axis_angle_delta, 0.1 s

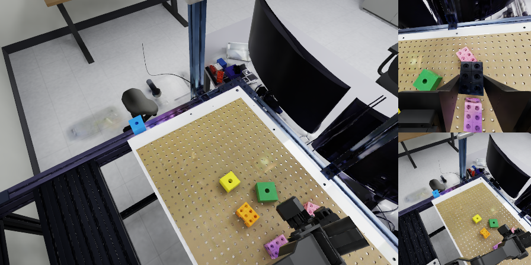R 463 -59 95, 55 8 -83, -2 -99 -11, 37. Camera 163 33 754, 27 43 -86, 84 -54 0

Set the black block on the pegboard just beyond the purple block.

position: -3.6 -6.3 0.0; rotation: -0.30 -0.62 -0.72 2.7; gripper: 0.0
